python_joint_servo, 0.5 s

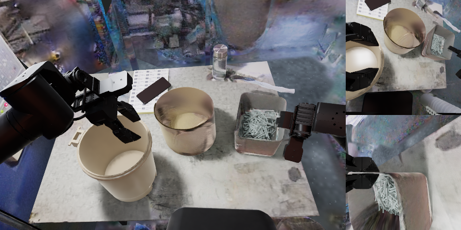R joints -52 -50 45 -89 62 -44 70, 601 -286 115, 56 -11 -82, 24 97 4, 3. L joints 47 111 74 -120 47 57 -67, 425 214 333, 18 -36 -92, -98 -14 -14, 55. Camera 11 14 939, 60 12 -79, 7 -99 -10
right.servo_j([-0.906, -0.873, 0.785, -1.555, 1.077, -0.761, 1.230])
right.gripper.move(0.003)
left.servo_j([0.821, 1.944, 1.290, -2.101, 0.817, 0.995, -1.166])
left.gripper.move(0.055)

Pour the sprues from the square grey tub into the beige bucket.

right.servo_j([-0.954, -0.881, 0.759, -1.569, 1.008, -0.788, 1.290])
right.gripper.move(0.000)
left.gripper.move(0.056)
